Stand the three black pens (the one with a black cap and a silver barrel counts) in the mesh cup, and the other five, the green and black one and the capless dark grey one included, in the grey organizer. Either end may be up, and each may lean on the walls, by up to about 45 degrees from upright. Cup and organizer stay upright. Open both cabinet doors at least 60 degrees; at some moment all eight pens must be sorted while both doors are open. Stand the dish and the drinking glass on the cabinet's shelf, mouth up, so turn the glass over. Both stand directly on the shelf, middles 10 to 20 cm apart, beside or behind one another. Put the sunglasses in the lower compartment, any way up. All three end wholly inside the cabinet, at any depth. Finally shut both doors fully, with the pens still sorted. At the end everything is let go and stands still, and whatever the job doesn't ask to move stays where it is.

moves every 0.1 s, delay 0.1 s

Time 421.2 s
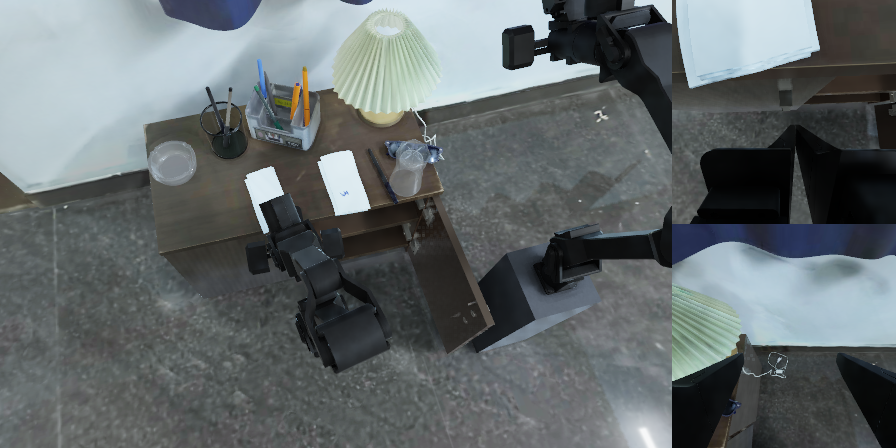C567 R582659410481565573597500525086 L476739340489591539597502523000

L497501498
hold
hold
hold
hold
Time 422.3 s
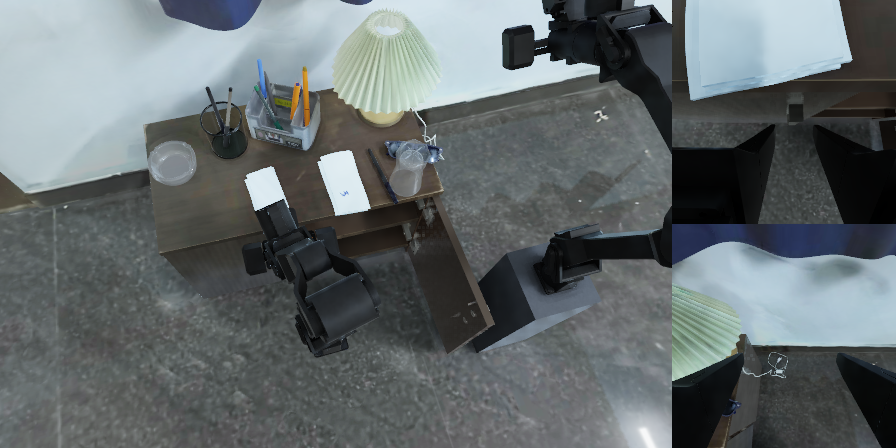C567 R582659410481565573597500525086 L474743344487587547597501524035

L499510507
L498510506501500500500
L499505503501500500495
L500502500500500500495
L500500500500500500490
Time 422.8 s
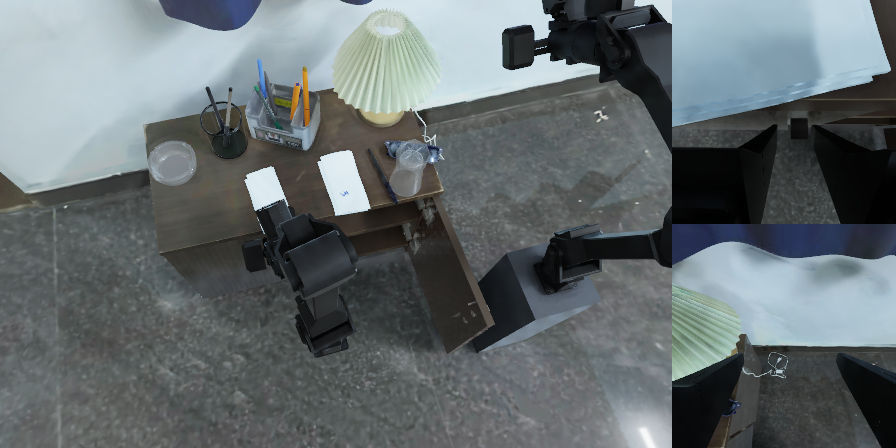C567 R582659410481565573597500525086 L474746346487587548597501524026

L500500500500500500490
L500500500500500500490
L500500500500500500493
L499500500500499500492
L499500500500500500494
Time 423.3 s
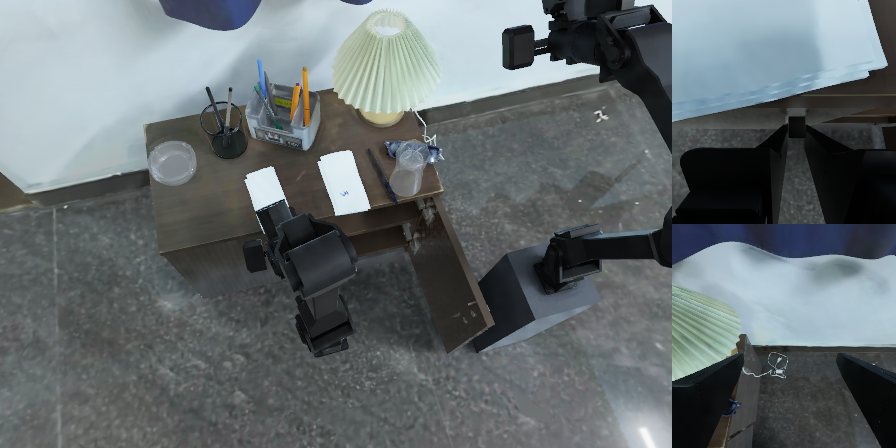C567 R582659410481565573597500525086 L474746347488587548597501524012

L500500500500500500494
L500500500500500500495
L501500500500500500505
L500500497499501500500
L501501493498503500500
